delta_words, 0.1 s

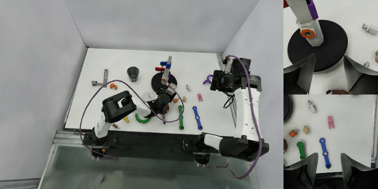R 407 678 403, 8 83 56, 99 -1 -13, 45. L 169 833 478, 42 17 89, 89 11 -44, 54. Camera 930, 0 88 47, 100 0 0

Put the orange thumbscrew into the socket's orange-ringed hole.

R right 0 open 1 L right 17 down 12 near 25 tipnear 3 cw 15 tipright 3 close 6
